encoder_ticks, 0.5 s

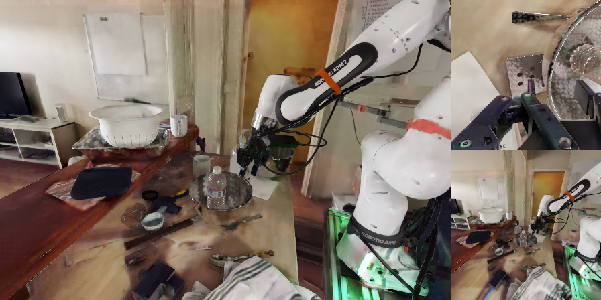R joints 13 -27 -26 -163 -6 148 28, 392 -43 153, 19 12 -97, 55 81 21, 49. Camera 208 626 522, 35 -86 -38, -92 -40 4
2196,1736,1757,199,1981,3728,2368,49

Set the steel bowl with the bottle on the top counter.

2202,1751,1752,207,1986,3733,2363,50
